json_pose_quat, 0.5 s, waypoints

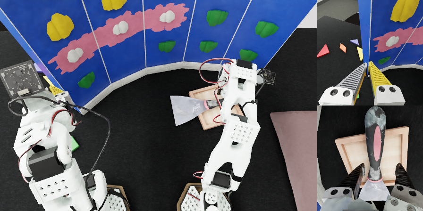R 251 -190 40, 6 -1 -100, -99 -13 -5, 44. L 170 165 235, 83 30 -47, 34 -94 0, 0. Camera -12 3 573, 42 -3 -91, -1 -100 2
{"right": {"position": [0.251, -0.190, 0.040], "rotation": [0.017, -0.752, 0.658, -0.023], "gripper": 0.044}, "left": {"position": [0.170, 0.165, 0.235], "rotation": [0.089, -0.845, -0.147, -0.507], "gripper": 0.000}}

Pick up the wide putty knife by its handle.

{"right": {"position": [0.248, -0.190, 0.023], "rotation": [0.015, -0.752, 0.659, -0.019]}, "left": {"rotation": [0.089, -0.845, -0.146, -0.507]}}
